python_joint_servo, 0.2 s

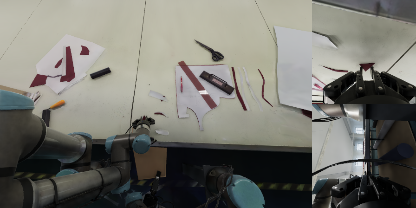R joints 193 -42 112 -70 -151 90, 29 -17 -6, 96 -29 0, 0 -1 -100, 5. L joints 10 -79 149 -161 -52 -89, 348 90 15, 61 10 -79, -17 99 0, 29. Camera 122 -10 794, 39 3 -92, 4 -100 -1
right.servo_j([3.360, -0.733, 1.951, -1.216, -2.628, 1.568])
right.gripper.move(0.005)
left.servo_j([0.169, -1.378, 2.602, -2.804, -0.905, -1.561])
left.gripper.move(0.029)

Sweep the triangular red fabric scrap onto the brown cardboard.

right.gripper.move(0.000)
left.servo_j([0.108, -1.417, 2.617, -2.731, -0.914, -1.639])
